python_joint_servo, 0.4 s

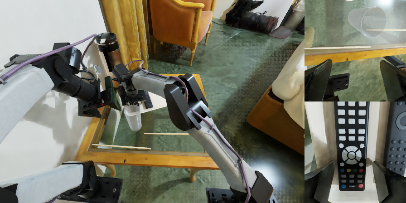R joints 49 150 133 -44 15 24, 409 174 22, 50 18 -85, 36 -93 1, 68. L joints 6 62 59 -62 20 -10, 216 209 188, 43 -29 -86, 12 -92 37, 86. Camera -88 -2 567, 68 11 -73, 10 -99 -5
right.servo_j([0.851, 2.615, 2.320, -0.773, 0.260, 0.419])
right.gripper.move(0.068)
left.servo_j([0.104, 1.085, 1.034, -1.087, 0.342, -0.179])
left.gripper.move(0.086)

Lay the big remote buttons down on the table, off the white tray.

right.servo_j([0.849, 2.599, 2.351, -0.809, 0.249, 0.415])
right.gripper.move(0.030)
left.servo_j([0.103, 1.087, 1.034, -1.082, 0.340, -0.179])
left.gripper.move(0.087)
